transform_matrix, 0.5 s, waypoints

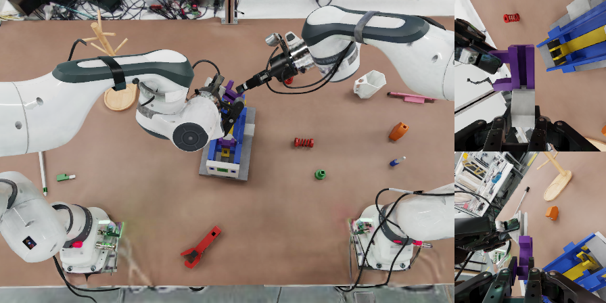R 388 -25 311, -18 83 -52, 63 -31 -71, 17. L 395 66 309, 76 -11 -64, -52 48 -71, 32. Camera -86 22 1039, 34 0 -94, -1 -100 0
right matrix: 0.759 0.627 -0.176 0.388 0.453 -0.314 0.835 -0.025 0.468 -0.713 -0.522 0.311; gripper: 0.017
left matrix: -0.389 -0.518 0.762 0.395 -0.868 0.483 -0.114 0.066 -0.309 -0.705 -0.638 0.309; gripper: 0.032

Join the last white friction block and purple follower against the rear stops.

right matrix: 0.759 0.627 -0.175 0.388 0.452 -0.314 0.835 -0.026 0.469 -0.713 -0.522 0.311; gripper: 0.000
left matrix: -0.384 -0.522 0.762 0.389 -0.869 0.482 -0.108 0.052 -0.311 -0.703 -0.639 0.307; gripper: 0.000
